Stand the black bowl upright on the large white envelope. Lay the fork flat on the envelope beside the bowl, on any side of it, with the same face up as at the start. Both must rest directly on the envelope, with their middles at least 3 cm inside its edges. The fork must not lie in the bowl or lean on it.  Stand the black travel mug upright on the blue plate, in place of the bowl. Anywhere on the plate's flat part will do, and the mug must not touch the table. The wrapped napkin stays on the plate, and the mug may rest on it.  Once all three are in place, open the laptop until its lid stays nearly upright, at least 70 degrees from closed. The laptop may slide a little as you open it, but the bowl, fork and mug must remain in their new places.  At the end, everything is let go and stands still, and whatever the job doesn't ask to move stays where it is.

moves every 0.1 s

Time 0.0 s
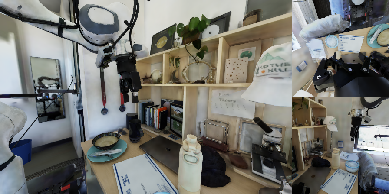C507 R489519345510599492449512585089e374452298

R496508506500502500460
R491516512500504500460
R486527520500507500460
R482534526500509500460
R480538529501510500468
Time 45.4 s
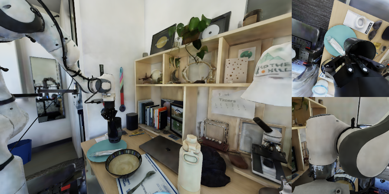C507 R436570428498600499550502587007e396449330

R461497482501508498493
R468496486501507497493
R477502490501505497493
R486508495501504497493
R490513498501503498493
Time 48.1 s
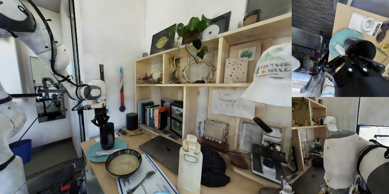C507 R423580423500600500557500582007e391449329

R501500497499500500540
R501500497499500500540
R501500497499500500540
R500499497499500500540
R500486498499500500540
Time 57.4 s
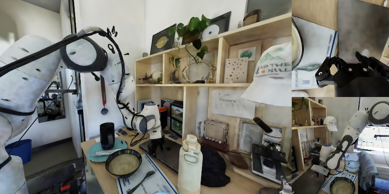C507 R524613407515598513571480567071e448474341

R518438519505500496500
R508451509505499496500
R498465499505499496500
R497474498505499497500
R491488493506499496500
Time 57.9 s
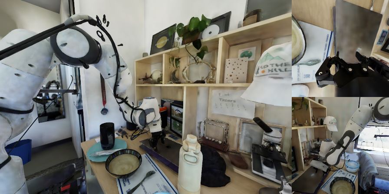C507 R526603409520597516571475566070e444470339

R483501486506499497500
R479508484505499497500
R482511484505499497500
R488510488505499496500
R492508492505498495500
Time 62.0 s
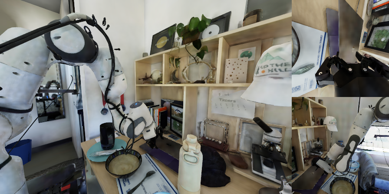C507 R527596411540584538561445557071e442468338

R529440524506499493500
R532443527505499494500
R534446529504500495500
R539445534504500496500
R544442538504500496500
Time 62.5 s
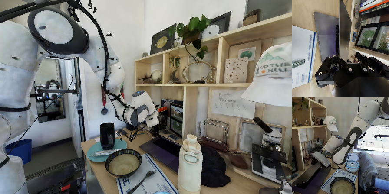C507 R532580416542582539559442557071e438463334

R548444542504500497500
R550448544504500497500
R551456544504500498500
R551462544504500498500
R544473538504500499500
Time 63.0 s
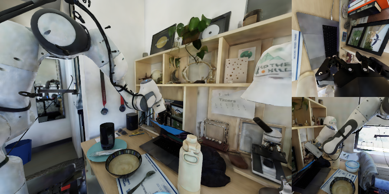C507 R544564427543581540558441556071e439464335

R544478538504500499500
R543482537504500499500
R542484537504500498500
R536489531503500498500
R534493528503500499500
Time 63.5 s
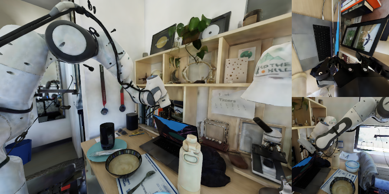C507 R552558435543580541558441556071e443468338

R531495526503501499500
R530497525503501499500
R528498523503501499500
R526499521
R525500520
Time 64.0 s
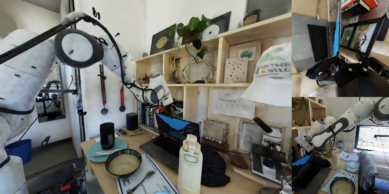C507 R556556439544580541557440556071e445471340

R524501519
R523501518
R522501517
R519502515
R517503513
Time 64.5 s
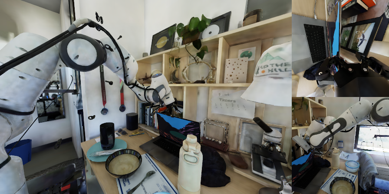C507 R559555441544580541558440556071e447473342

R516503511
R515503511
R515503510
R515504510
R515503510
R515504510
R511497507502501499518
R507491503502501499518
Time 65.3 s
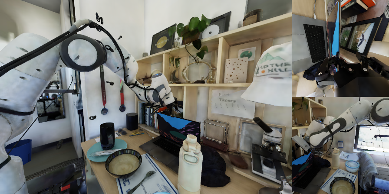C507 R559555442544580541557440555078e446473342

R500479496502501499516
R493469487501501500507
R486461478
R479458471
R482471473
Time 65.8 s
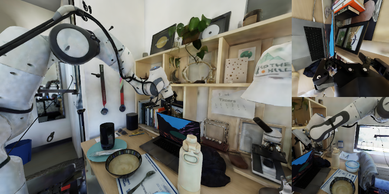C507 R556542440545578543556437554089e442468339

R487486478
R493499484
R498507489
R501507492
R503503496
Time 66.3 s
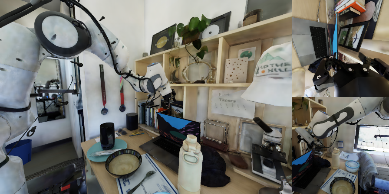C507 R553540435544580542558440555089e438464336

R503498500
R503497503
R502497504
R503497503
R503497502
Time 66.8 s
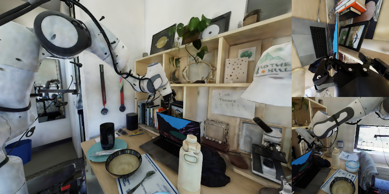C507 R553540435544580542558439555089e438464336

R503497502
R503498502
R502499501
R502501501
R501501501
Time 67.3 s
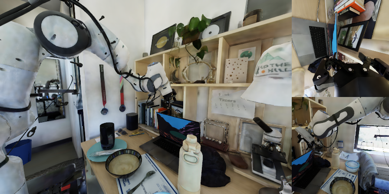C507 R553539435544579542558439554089e438464336

R501502501
R501502501
R501502501
R501502501
R501502501
R501501501
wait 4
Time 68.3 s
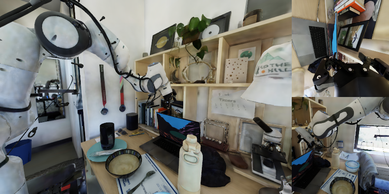C507 R554540435544579542558439554089e438464336

hold
hold
hold
hold
hold
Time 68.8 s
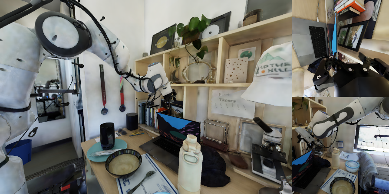C507 R554540436544579542558439554089e438464336

hold
hold
hold
hold
hold
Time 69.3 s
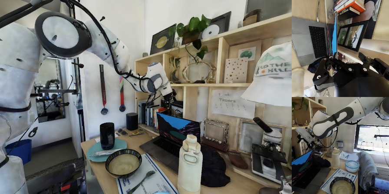C507 R554540436544579542558439554089e438464336

done
